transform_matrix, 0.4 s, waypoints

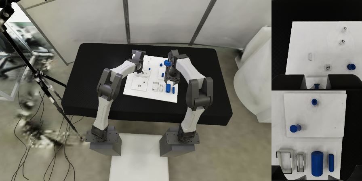R 340 -189 85, 17 -2 -99, -16 -99 -1, 44. L 485 29 35, 62 -11 -77, -17 -99 1, 6. Camera -175 28 955, 47 2 -88, 2 -100 -1
right matrix: 0.972 -0.161 0.171 0.340 -0.159 -0.987 -0.021 -0.189 0.172 -0.007 -0.985 0.085; gripper: 0.044
left matrix: 0.765 -0.167 0.622 0.485 -0.122 -0.986 -0.114 0.029 0.633 0.011 -0.774 0.035; gripper: 0.006

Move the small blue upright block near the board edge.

right matrix: 0.972 -0.161 0.171 0.340 -0.159 -0.987 -0.021 -0.189 0.172 -0.007 -0.985 0.086; gripper: 0.045
left matrix: 0.760 -0.161 0.630 0.485 -0.121 -0.987 -0.106 0.029 0.639 0.005 -0.770 0.037; gripper: 0.000
